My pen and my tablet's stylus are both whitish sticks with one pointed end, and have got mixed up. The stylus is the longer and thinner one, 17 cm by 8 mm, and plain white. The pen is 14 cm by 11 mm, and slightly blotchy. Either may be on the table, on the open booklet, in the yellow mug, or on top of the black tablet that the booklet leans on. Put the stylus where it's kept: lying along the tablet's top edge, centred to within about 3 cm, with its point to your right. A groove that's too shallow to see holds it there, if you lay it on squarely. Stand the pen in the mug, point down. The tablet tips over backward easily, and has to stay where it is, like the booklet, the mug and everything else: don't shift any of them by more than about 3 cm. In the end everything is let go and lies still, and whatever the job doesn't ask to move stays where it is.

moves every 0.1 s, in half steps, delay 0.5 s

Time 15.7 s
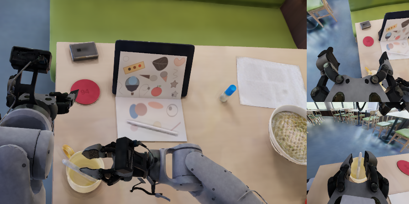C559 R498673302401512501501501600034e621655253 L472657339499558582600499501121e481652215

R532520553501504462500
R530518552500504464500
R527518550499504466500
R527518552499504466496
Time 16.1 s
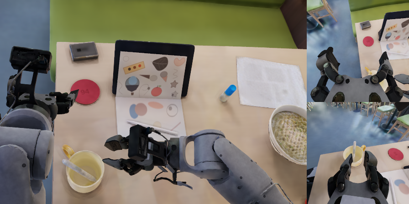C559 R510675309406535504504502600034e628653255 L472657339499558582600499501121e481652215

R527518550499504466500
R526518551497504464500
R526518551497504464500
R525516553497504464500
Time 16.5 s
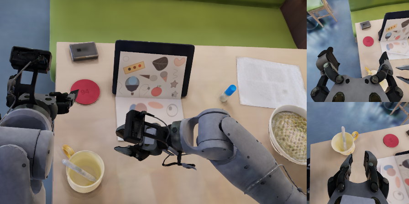C559 R516681318418557505507501600034e628651263 L472657339499558582600499501121e481652215

R526518551496504463500
R526518551495504465500
R525518548495504465500e466452564
R520524542496504471500e474452560
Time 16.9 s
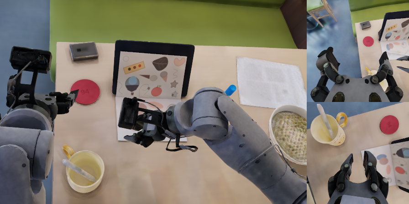C559 R525687329439579506511501599031e622647274 L472657339499558582600499501121e481652215

R520524538500502476500
R515524527499502480500
R506514516498500489500
R498512506e498478521
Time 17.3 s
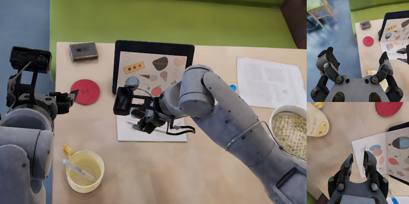C559 R531692338463593504514501599031e614642285 L472657339499558582600499501121e481652215

R498516503e507480519
R507516507503500495500
R506514506
R501512503
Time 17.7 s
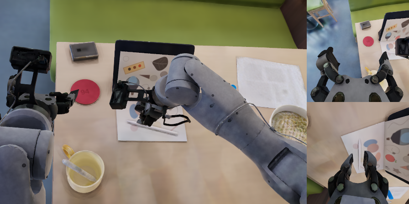C559 R536698345478598503516501599031e609635292 L472657339499558582600499501121e481652215

R499512502e499486512
R497514501e500484514
R504510505
R503502502
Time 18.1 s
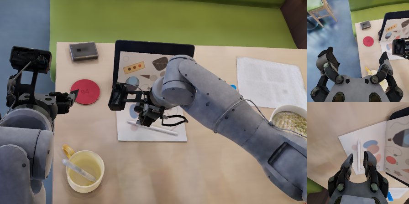C559 R536701345480598503516500599031e609633295 L472657339499558582600499501121e481652215

hold
hold
hold
hold
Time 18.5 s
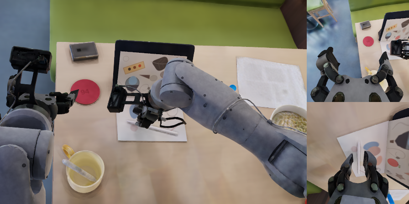C559 R535704345480598503516500599031e609631296 L472657339499558582600499501121e481652215

R499504502498500499500
R502510501
R500510500
R499512497
R499514497
R499512497e500492507
R499512497e502490508
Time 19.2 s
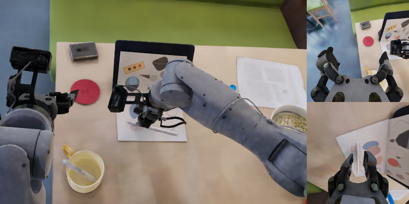C559 R536704346481598503516501599031e609631296 L472657339499558582600499501121e481652215

R505512503
R504512501
R503508499
R501508498
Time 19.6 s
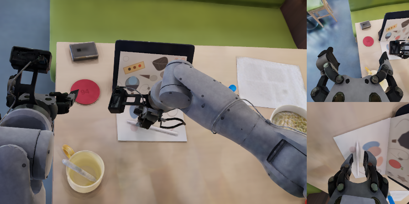C559 R536706346481598503516501599031e608631296 L472657339499558582600499501121e481652215

R498510499
R499510497
R498510496
R500500500
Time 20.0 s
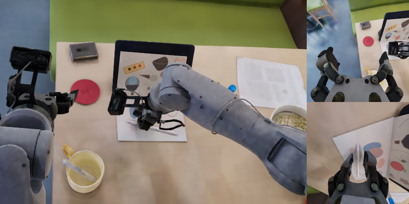C559 R536708346481598502516501599031e609630297 L472657339499558582600499501121e481652215

hold
hold
hold
hold
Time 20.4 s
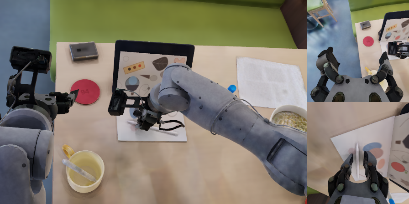C559 R537710346481598503516500599031e608630297 L472657339499558582600499501120e481652215

hold
R500502500500500500470
R500502500500500500470
R498500499500500500483
R498500499500500500494
R498500499500500500494
R498500499500500500494
